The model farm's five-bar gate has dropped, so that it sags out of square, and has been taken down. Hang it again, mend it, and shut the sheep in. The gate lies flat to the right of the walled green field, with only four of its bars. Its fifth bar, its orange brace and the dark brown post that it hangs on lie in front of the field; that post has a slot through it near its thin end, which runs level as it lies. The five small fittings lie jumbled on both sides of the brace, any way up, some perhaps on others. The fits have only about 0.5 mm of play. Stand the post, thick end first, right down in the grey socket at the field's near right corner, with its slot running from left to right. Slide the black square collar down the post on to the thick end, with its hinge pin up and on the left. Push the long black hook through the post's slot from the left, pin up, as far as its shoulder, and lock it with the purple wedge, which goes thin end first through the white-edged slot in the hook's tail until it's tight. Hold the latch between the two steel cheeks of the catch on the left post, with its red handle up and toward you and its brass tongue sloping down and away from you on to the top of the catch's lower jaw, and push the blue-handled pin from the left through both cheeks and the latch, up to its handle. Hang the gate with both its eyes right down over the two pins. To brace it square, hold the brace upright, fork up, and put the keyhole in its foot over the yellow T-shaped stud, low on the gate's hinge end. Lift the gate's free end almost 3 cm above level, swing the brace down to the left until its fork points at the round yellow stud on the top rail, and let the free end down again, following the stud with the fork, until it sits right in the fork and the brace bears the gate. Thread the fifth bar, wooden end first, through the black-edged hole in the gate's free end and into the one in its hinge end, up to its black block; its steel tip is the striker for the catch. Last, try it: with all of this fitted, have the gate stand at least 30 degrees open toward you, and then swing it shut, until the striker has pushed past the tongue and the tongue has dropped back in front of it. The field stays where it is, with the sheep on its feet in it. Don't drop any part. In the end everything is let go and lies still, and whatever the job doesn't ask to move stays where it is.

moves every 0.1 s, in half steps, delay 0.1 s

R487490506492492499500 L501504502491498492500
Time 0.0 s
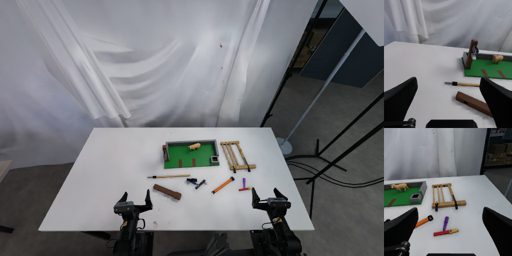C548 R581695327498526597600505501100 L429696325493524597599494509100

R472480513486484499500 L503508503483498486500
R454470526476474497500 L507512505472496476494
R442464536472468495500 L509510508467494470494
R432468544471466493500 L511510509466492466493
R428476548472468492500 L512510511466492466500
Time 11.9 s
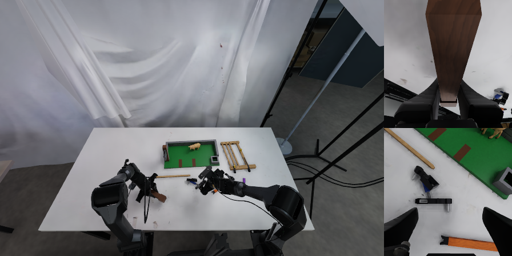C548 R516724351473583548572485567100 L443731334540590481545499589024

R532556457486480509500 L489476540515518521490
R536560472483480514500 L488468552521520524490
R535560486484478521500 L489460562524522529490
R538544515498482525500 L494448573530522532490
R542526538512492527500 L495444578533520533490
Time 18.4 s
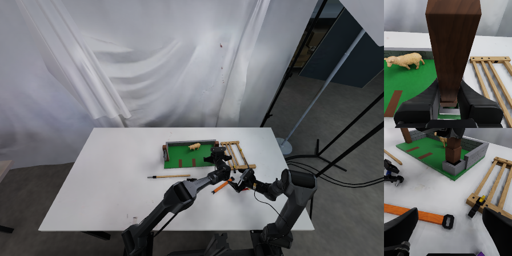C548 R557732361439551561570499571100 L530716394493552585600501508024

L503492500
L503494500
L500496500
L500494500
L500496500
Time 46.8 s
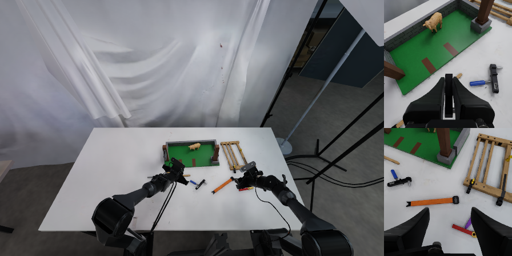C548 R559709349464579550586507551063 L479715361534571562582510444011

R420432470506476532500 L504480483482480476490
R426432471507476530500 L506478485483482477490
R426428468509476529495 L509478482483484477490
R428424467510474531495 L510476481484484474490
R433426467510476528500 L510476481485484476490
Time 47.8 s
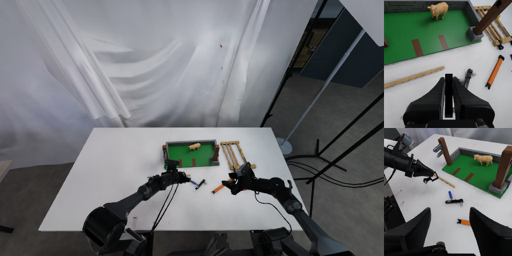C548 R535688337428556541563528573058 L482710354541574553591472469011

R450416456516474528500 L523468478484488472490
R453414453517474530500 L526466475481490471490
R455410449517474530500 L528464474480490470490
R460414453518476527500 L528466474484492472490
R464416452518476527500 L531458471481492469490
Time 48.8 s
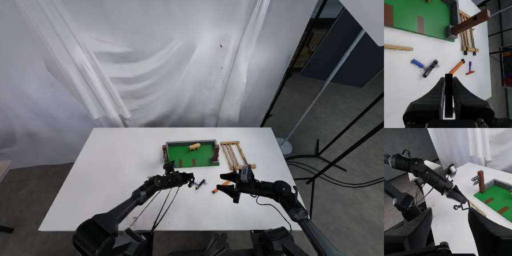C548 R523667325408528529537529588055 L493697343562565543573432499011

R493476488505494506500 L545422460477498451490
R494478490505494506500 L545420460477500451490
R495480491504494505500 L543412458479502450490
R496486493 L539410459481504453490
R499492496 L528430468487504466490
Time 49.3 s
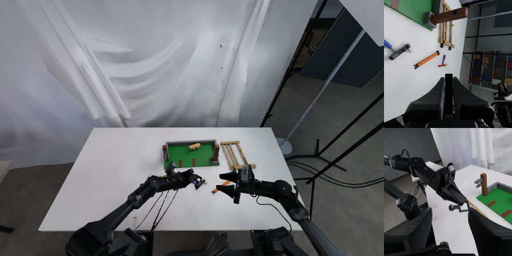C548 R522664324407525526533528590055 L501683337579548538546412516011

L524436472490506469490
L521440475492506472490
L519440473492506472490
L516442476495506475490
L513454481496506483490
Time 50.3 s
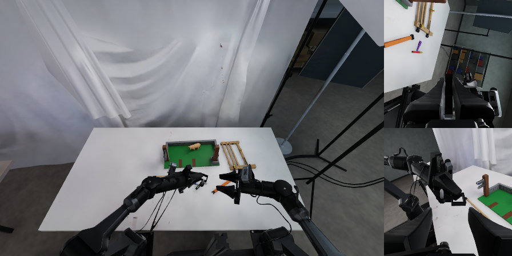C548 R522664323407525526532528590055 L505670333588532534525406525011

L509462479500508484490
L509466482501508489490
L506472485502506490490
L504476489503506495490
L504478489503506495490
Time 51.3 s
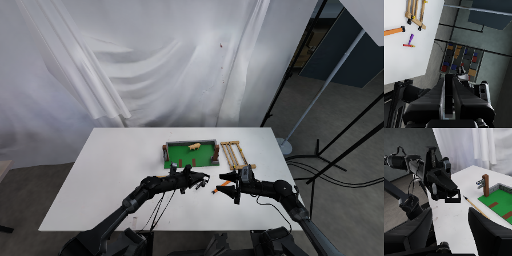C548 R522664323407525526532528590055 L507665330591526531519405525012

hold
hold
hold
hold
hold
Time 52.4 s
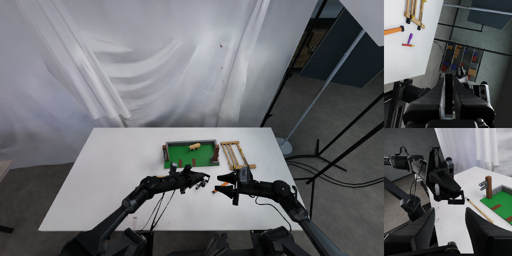C548 R520663322406523525531527591046 L507665330591526531519405525012

R477512522497506500500
R480512520497506500500
R483510520499506498500
R484510519
R484510516
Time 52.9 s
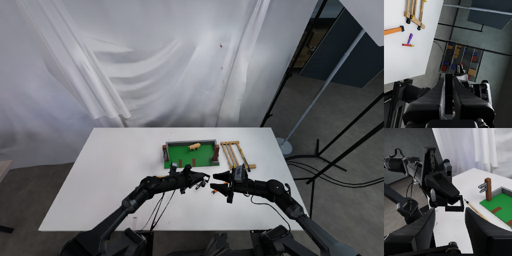C548 R515664324406522526532528591045 L507665330591526531519405525012

R484512516
R484512516
R484512516
R490510513
R496508511
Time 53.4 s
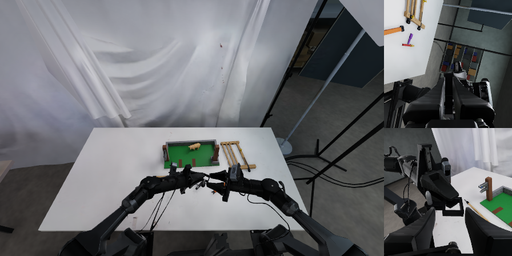C548 R512665326406523526532529590045 L507665330591526531519405525012

R499508511
R501508510
R499508508
R499508508
R501508507499502498460
R500504506499502498460
R500502503499500498468
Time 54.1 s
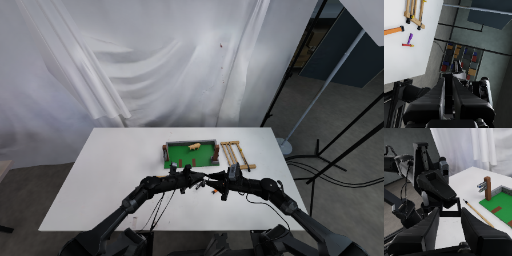C548 R512666327407524527534529590032 L507665330591526531519405525012

R500502503499500498468
R501502502500502500468
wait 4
L500500500500500500514
L500500500500500500512
L500500500500500500509
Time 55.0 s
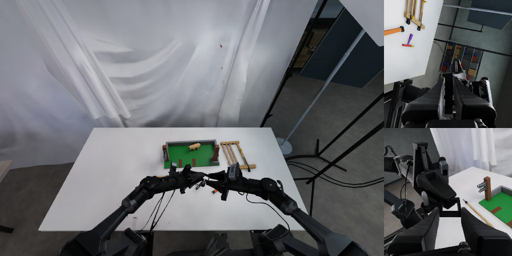C548 R512666328407524528535528589032 L506665330591526531519405525018

R498500494
R498498494
R498498494
R499498496
R499498496
R499498496
hold
L475494492
L450488484
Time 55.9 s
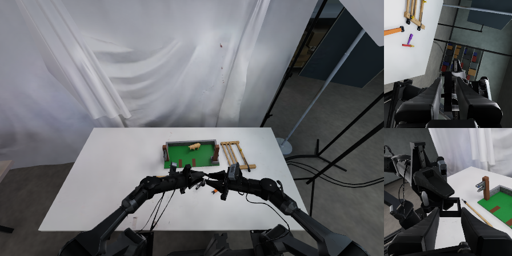C548 R512666328407524529535529589032 L506665330591526531519405525022

R502512521496508495490 L440508493501496510500
R503526544491516489490 L441538508500492521500
R507538567490526485490 L452564527499488530500
R510546583489534481490 L460576539500486534500
R512538576493530482490 L470568539502486530500
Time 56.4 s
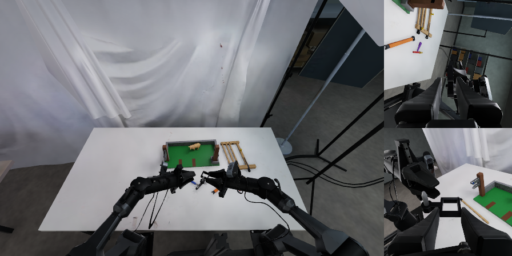C548 R512671334412531535545531584032 L496668331586535536528407524022

R514538579495532481490 L467572548501484533500
R517538582495534481490 L463576555503482534500
R516534572496530483490 L466566547502484530500
R522534576497532484490 L463564549506484532500
R523536580499534483490 L457566552507484533500
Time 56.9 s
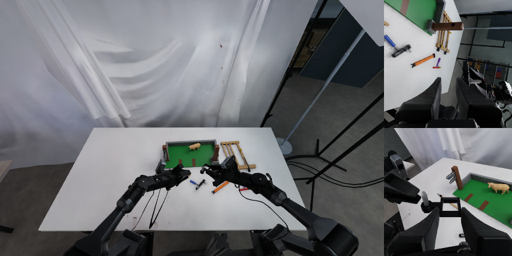C548 R515679347424542550563529572032 L489680340574550545544414524022

R521528569500530484490 L462558545506488529500
R526526575501534483490 L459556548509488532500
R529526581503538482490 L453558550512488537500
R525520567504530486490 L459548542510490531500
R532520572507534486490 L456546547513490531500
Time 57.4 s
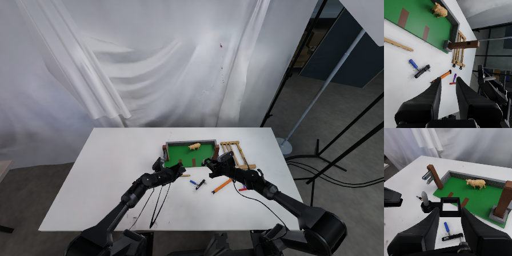C548 R519686360441550563580523556032 L482689350558561554560423522022

R534520578510538484490 L453548553514490535500
R526512562508530488490 L462538542512492529500
R534510565512534487490 L461534543516494531500
R538508573517538486490 L459530550520496533500
R539502580521542485490 L458530562527498538500
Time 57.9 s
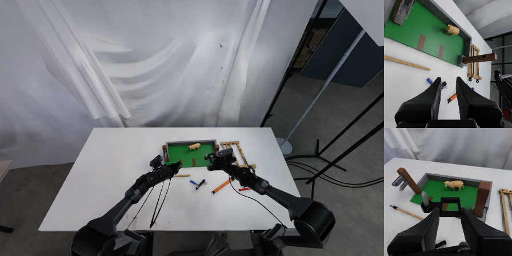C548 R524691370459553574591514540032 L474696358543566562573435518022

R545496585524546482490 L458526564530500542500
R543488579527544485490 L465518564532502541500
R542482575530544486490 L469514563533506540500
R536478561531540490490 L482508559535510538500
R529472554532534491490 L492502556537514537500
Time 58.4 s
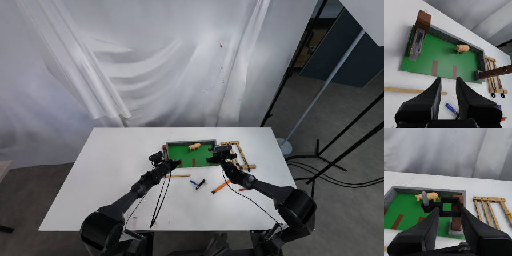C548 R530693382485546587599501516032 L468700369529562572587452507022

R521486537525522495490 L505496553538518533500
R512502527517514496490 L516492550537522529500
R507502518513508497490 L529490544536524524500
R505496512510504497490 L538490539536528522500
R505490509510504497490 L547488531537530519500
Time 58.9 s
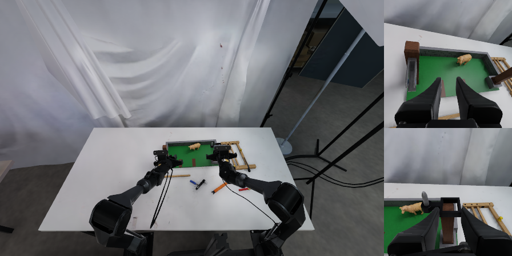C548 R533694387497538592600498505032 L469701378527551582595473485022

R504490507509502498490 L557488525537534516500
R505490506507502496490 L565490516534536513500
R505490506507502496490 L572492508533540511500
R505494506506502498490 L578494497531542508500
R504496505 L582494489528544505500
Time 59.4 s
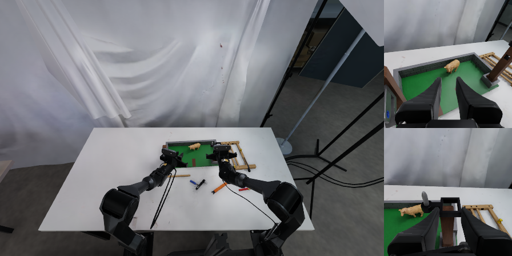C548 R533693388497536593600497504033 L479701382542537583591490459022

L584498476527546501500
L586500469524546498500
L580502461520546496500
L570504459515542496500
L557502462510534494500
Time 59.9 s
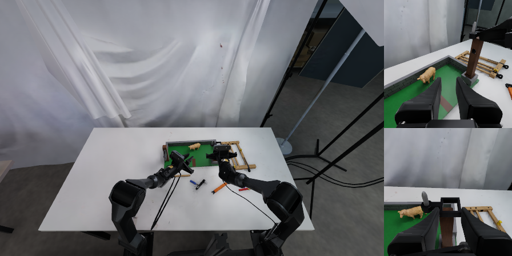C548 R533693388498535594600497504033 L494702377565526572574500433022

L545508470509532492500
L538510476506530492500
L530512480506528492500
L520508486505524493500
L509508492505520493500
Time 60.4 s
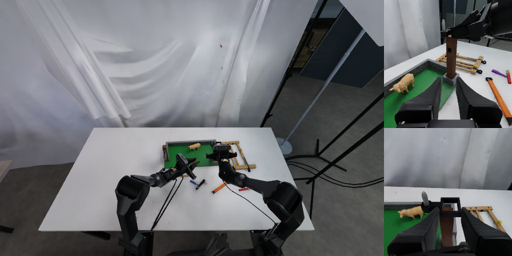C548 R533693388498535594600497504033 L503705372579521557558502419022

L503510497502516493500
L499512498500516494500
L499514498499516493500
L499508498499512493500
L500504497500508494500
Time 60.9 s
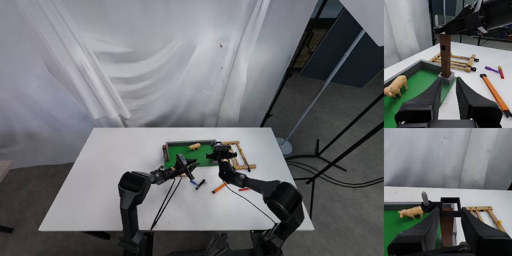C548 R533693388498535594600497504033 L503708371585519549549502413022

L500498497500504494500
hold
hold
hold
hold
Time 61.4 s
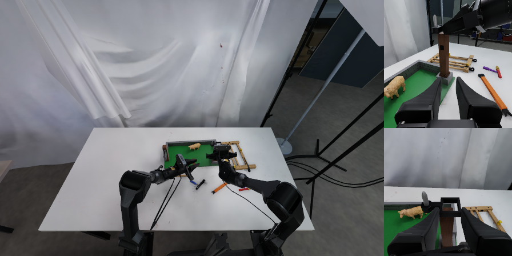C548 R533693388498535594600497504033 L503708371586518547548501412022

hold
hold
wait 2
R496502498
R495502497503498500490
R495502497504496502490
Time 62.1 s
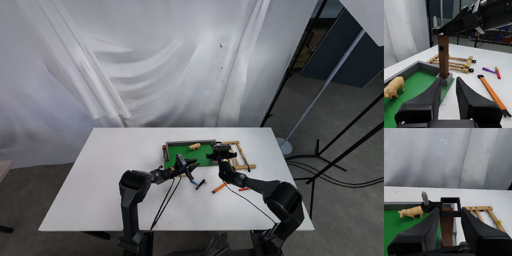C548 R533693388498535594600497504033 L503708371587517547547500412022

R492502496505496503490
R493500498
R496500498
hold
hold
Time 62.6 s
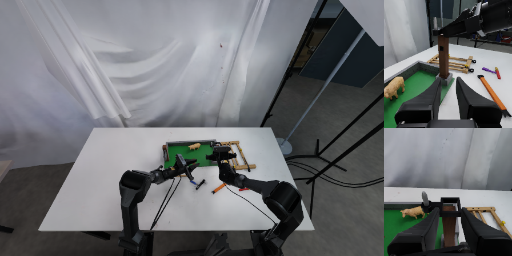C548 R532694387495533594600498506033 L503708371587517547547500412022

hold
hold
R497502500
R497506500
R497510500
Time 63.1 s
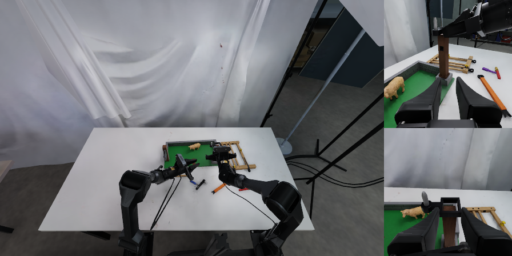C548 R532694387495532595600498506033 L503708371587517547547500412022

R498510501
R500512500
R500512500
R500510500
R500510500
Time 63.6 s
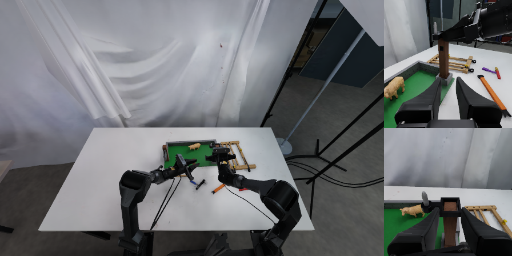C548 R532697387495532594600498506033 L503708371587517547547500412023

R500506500
hold
hold
hold
R500522500499500498508
R501544502
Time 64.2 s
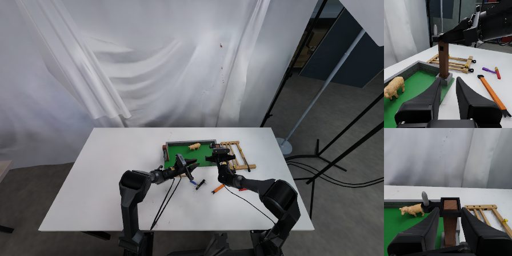C548 R532698387495532595600498505033 L503708371587517547547500412023

R501560502
R501566502
R501562502
R500562503
R501562502
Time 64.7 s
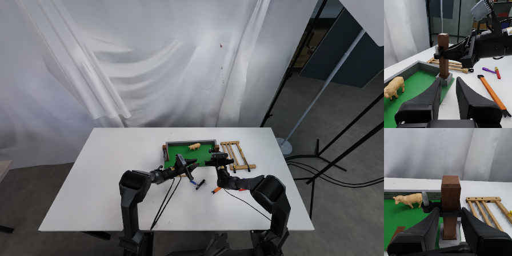C548 R532710387496533594600497506033 L503708371587517547547500412023

R503560503
R503540503
R503534503
R503532503
R503532503
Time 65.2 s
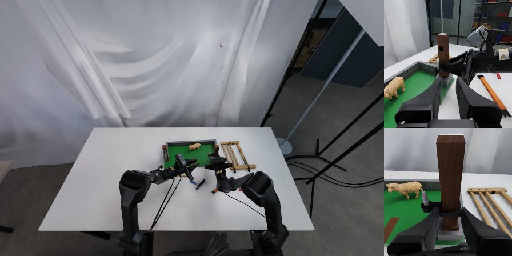C548 R531721387495533594600497506033 L503708371587517547547500412023

R501526502
R501520502
R501516502
R503516503
R503516503
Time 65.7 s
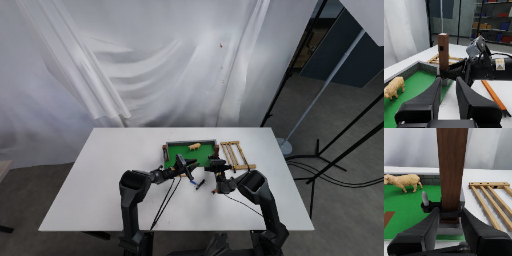C548 R532727387495533594600497506033 L503708371587517547547500412023

R501516504
R500516503
R500510503
R500506503
R501504504
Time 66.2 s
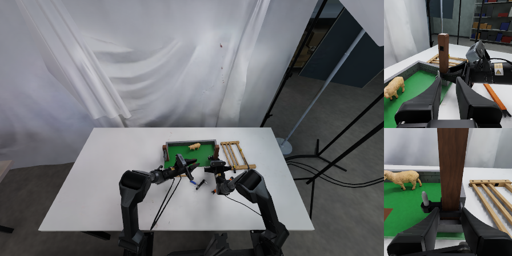C548 R532729387495533594600497506033 L503708371587517547547500412023

R501502504
R500502503
R500504503
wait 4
R500500500500500500514
R500500500500500500512
R502498499500500500506
R502496499
